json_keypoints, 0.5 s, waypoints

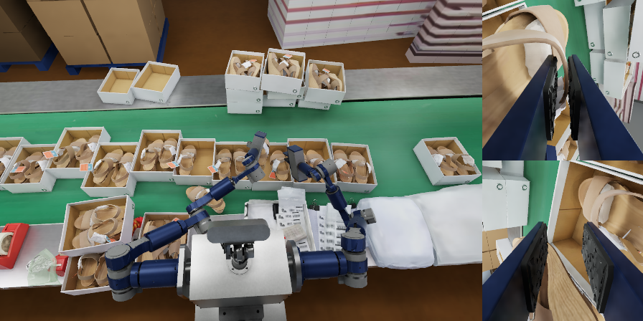R 571 -268 212, 76 17 -63, -60 -19 -78, 25. L 620 -139 267, 74 -29 -60, 53 -29 80, 7. Camera -175 10 1300, 56 -3 -83, -5 -100 1
{"right": {"points": [479.6, -289.0, 287.6, 584.3, -263.9, 230.0, 557.2, -272.6, 194.7]}, "left": {"points": [530.4, -104.7, 339.7, 626.9, -142.8, 278.1, 612.5, -135.1, 256.6]}}

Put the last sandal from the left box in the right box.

{"right": {"points": [479.6, -289.0, 287.5, 584.4, -263.9, 230.0, 557.2, -272.7, 194.6]}, "left": {"points": [523.1, -119.0, 339.2, 617.3, -156.1, 274.0, 606.6, -150.1, 258.2]}}
